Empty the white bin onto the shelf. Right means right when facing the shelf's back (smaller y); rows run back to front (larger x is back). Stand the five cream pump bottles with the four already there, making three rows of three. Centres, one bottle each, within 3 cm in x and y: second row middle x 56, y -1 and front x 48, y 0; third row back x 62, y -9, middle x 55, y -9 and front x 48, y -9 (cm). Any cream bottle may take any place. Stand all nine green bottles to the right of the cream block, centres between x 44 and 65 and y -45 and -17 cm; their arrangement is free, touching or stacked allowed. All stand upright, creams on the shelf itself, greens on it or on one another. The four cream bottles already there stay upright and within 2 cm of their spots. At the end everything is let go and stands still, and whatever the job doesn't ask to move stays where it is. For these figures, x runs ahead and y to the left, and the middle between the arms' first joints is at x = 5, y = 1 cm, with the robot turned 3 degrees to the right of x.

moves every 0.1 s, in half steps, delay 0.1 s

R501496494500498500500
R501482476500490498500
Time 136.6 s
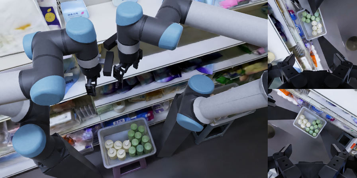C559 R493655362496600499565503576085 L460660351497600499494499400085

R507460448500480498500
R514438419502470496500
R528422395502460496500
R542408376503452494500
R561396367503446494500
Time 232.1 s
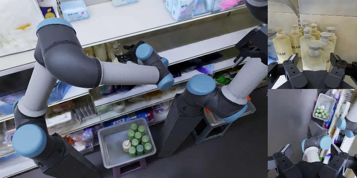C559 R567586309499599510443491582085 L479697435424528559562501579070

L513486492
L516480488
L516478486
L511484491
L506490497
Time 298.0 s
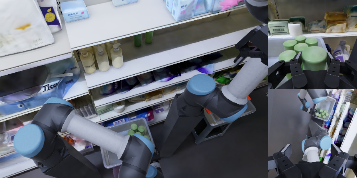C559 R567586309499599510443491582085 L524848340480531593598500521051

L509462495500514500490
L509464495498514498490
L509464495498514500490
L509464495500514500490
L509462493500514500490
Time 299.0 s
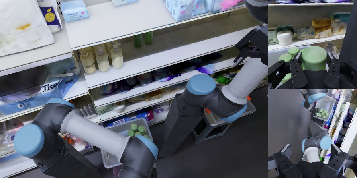C559 R567586309499599510443491582085 L525834340500531595600500500051

L509462495500516500490
L509462495500516500490
L509462493500516500490
L507464495498514498490
L507464495500514498490
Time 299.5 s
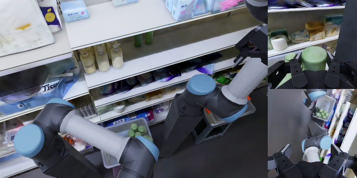C559 R567586309499599510443491582085 L525826340511531594599501488051

L507464495500514498490
L507462495500514500490
L507462495500514500490
L507462495500514500490
L507464495500514500490
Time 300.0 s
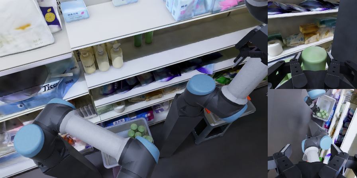C559 R567586309499599510443491582085 L525819340521531593597500478051

L507476495500508500490
L507488495
L507496495
L507494495
L507494495
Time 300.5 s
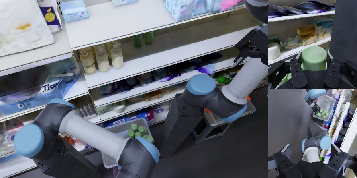C559 R567586309499599510443491582085 L525817340524531592597501474051

L504496497
hold
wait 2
L506490503
L521462513498498500490
L541420529496494499490
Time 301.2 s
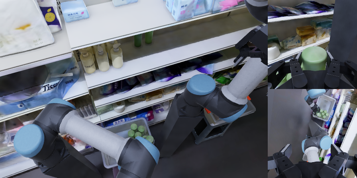C559 R567586309499599510443491582085 L527814340524531592597500474051

L556374551496492499490
L563336575496488501490
L558302600496488501490
L543274624496486501490
L518256645498486500490
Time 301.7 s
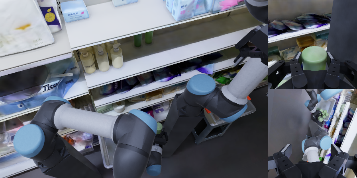C559 R567586309499599510443491582085 L540776358516534593598500482051

L490244660500484500490
L461244664502484500490
L431254661502484500490
L411274648504484499490
L399302628504486499490
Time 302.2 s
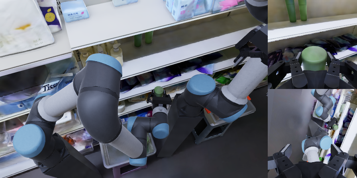C559 R567586309499599510443491582085 L531719394505533594600500495051

L404338603504488501490
L418380576502490500490
L446428548502494500490
L473470521
L491496505
